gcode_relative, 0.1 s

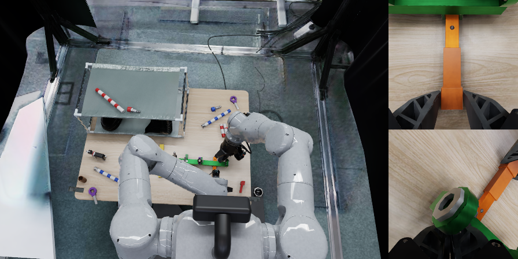R 362 -48 21, -36 24 -90, -57 70 42, 0. L 236 -20 16, 27 -2 -96, -2 -100 1, 24. Camera -23 53 1304, 38 2 -92, 5 -100 0

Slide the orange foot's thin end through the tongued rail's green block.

T1 G91 G1 X0.0 Y0.0 Z0.0 A0.0 B0.0 C0.0 S0.2
T2 G91 G1 X2.8 Y-0.2 Z0.7 A0.0 B0.0 C0.0 S10.6
